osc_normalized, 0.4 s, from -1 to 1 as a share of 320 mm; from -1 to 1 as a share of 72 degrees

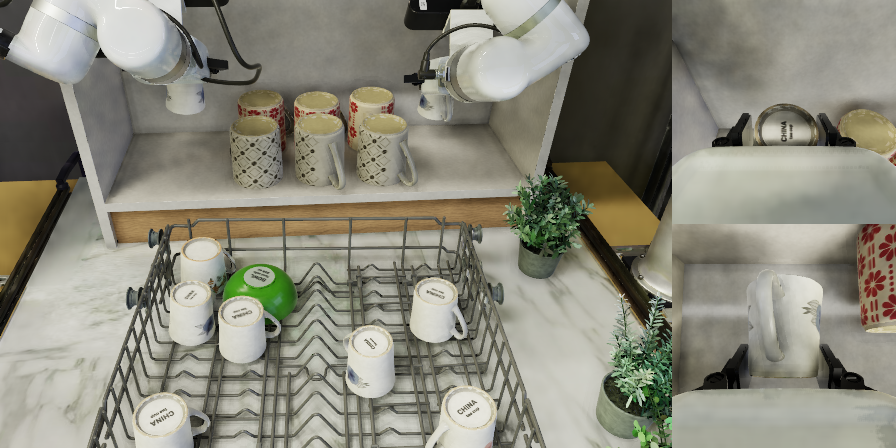R 302 -215 215, 91 0 -42, 0 100 0, 55. L 268 206 250, 87 0 -50, 0 -100 0, 57. Camera -619 48 601, 80 -8 -59, -9 -100 1

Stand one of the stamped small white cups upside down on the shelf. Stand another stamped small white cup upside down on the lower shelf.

[0.011, 0.000, -0.037, 0.000, 0.000, 0.000, -0.11, 0.034, 0.000, -0.061, 0.002, 0.001, 0.000, -0.17]
